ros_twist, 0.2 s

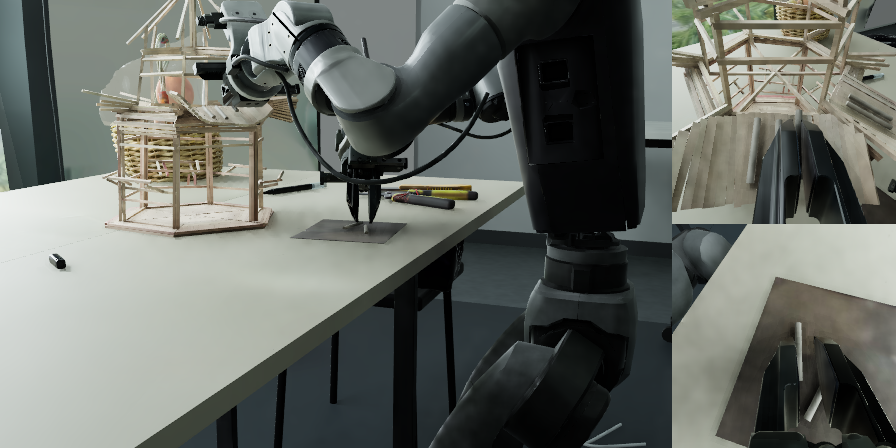R 229 -16 22, -28 71 -65, 92 38 1, 11. L 386 37 169, 70 -64 -31, -67 -74 0, 3. Camera -128 922 199, 38 -91 -18, -92 -39 0

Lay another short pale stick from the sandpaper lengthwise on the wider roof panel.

right_twist: {linear: {x: -0.001, y: -0.001, z: -0.007}, angular: {x: 0.00, y: 0.00, z: 0.00}}
right_gripper: {position: 0.011}
left_twist: {linear: {x: -0.001, y: 0.000, z: -0.011}, angular: {x: 0.00, y: 0.00, z: 0.00}}
left_gripper: {position: 0.000}
